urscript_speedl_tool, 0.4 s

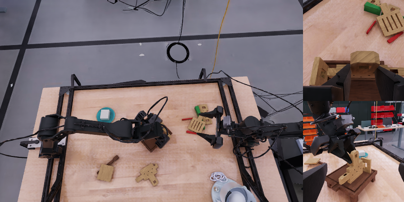R 201 806 287, -98 1 19, 19 5 98, 84. L 25 869 301, 53 71 46, 66 0 -75, 28. Camera 996, -1 90 44, 100 1 0

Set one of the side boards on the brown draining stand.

speedl(in_tool([0.000, 0.000, 0.000, 0.00, 0.00, 0.00]), a=5) # right
rq_move(2) # right
speedl(in_tool([-0.010, -0.008, 0.007, 0.00, 0.00, 0.05]), a=5) # left
rq_move(206) # left
